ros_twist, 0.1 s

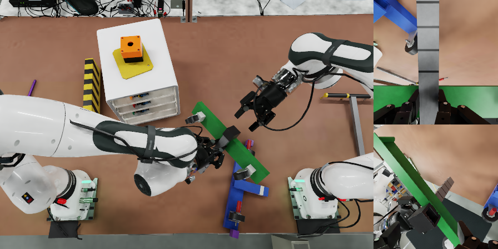R 189 -181 285, -58 68 -44, -30 -69 -66, 87. L 123 -101 239, 47 -68 -57, 78 61 -9, 30. Camera -98 20 1039, 36 0 -93, -1 -100 -1

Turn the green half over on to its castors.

right_twist: {linear: {x: -0.004, y: 0.008, z: -0.025}, angular: {x: -0.32, y: 1.02, z: -0.40}}
right_gripper: {position: 0.088}
left_twist: {linear: {x: 0.001, y: -0.014, z: 0.042}, angular: {x: -0.03, y: -0.09, z: -0.03}}
left_gripper: {position: 0.000}
